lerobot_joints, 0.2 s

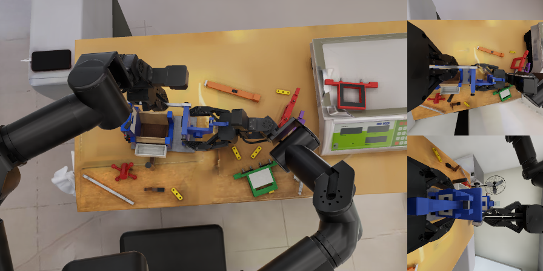R joints 78 -120 -37 -90 -80 -38 47, 452 -141 86, 13 96 -27, 99 -13 0, 80. L joints -115 4 -100 -71 49 55 -65, 503 -90 182, -2 -24 -97, -99 12 -1, 9. Camera 206 -187 1113, 21 -1 -98, -6 -100 0
{"right_j1.pos": 77.6, "right_j2.pos": -120.2, "right_j3.pos": -37.2, "right_j4.pos": -89.8, "right_j5.pos": -79.8, "right_j6.pos": -38.1, "right_j7.pos": 46.6, "right_grip.pos": 77, "left_j1.pos": -115.2, "left_j2.pos": 3.8, "left_j3.pos": -100.0, "left_j4.pos": -71.1, "left_j5.pos": 48.9, "left_j6.pos": 54.8, "left_j7.pos": -65.3, "left_grip.pos": 9}

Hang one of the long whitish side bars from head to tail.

{"right_j1.pos": 77.6, "right_j2.pos": -120.2, "right_j3.pos": -37.2, "right_j4.pos": -89.7, "right_j5.pos": -79.9, "right_j6.pos": -38.2, "right_j7.pos": 46.7, "right_grip.pos": 90, "left_j1.pos": -115.3, "left_j2.pos": 3.7, "left_j3.pos": -100.0, "left_j4.pos": -71.0, "left_j5.pos": 49.0, "left_j6.pos": 54.7, "left_j7.pos": -65.3, "left_grip.pos": 20}
